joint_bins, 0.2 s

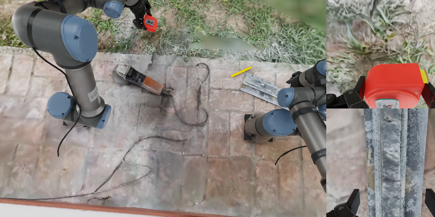R joints -83 -50 -155 -65 90 116, 194 -586 70, 0 -1 -100, -94 34 0, 88. L joints -100 -112 -107 -52 69 -84, 519 152 82, -6 -36 -93, 96 -28 4, 74. Camera -171 22 1122, 21 1 -98, 8 -100 1

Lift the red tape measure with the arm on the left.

128 128 128 128 128 128 255 119 124 134 137 119 98 99
